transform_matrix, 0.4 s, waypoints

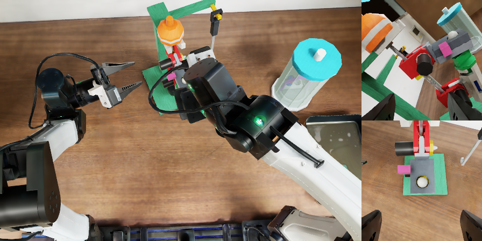R 303 -33 302, 67 24 -70, 34 -94 0, 73. L 378 112 246, 35 -94 1, -67 -26 -69, 49. Camera -1 5 890, 36 0 -93, -4 -100 -1
right matrix: 0.656 0.338 0.675 0.303 0.233 -0.941 0.245 -0.033 0.718 -0.004 -0.696 0.302; gripper: 0.073
left matrix: -0.650 -0.672 0.354 0.378 -0.238 -0.262 -0.935 0.112 0.722 -0.692 0.011 0.246; gripper: 0.049

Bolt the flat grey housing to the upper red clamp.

done
